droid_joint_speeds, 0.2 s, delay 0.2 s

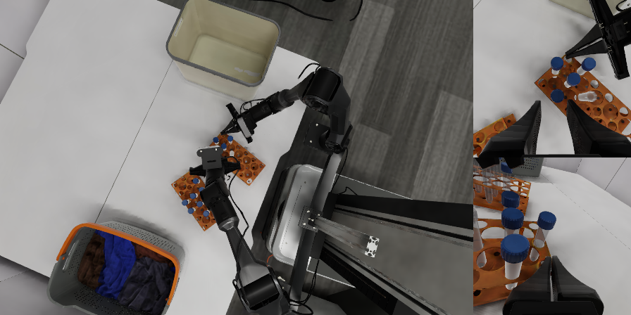R joints -3 115 -37 -58 -57 -4, 384 -178 71, 62 67 -40, 78 -55 28, 0. L joints -42 117 -93 -17 41 29, 367 -65 143, 27 -46 -84, -87 -49 0, 31. Camera 270 8 1033, 3 -12 -99, -92 -39 1

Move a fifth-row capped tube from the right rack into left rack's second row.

[-0.01, 0.01, 0.01, 0.01, -0.01, -0.02, 1.00, 0.00, 0.12, -0.16, -0.04, 0.08, 0.05, 0.70]
